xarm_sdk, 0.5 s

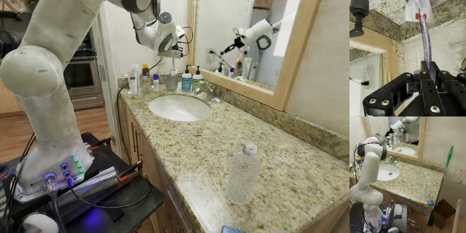R 796 253 237, 67 45 -59, -50 86 8, 11. Camera -97 -567 382, 67 60 -45, 67 -74 1
arm.set_servo_cartesian([796.4, 252.6, 236.9, 171.9, 53.7, -156.3])
arm.set_gripper_position(105)

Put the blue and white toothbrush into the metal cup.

arm.set_servo_cartesian([793.5, 250.9, 183.4, 172.5, 55.4, -155.4])
arm.set_gripper_position(3)
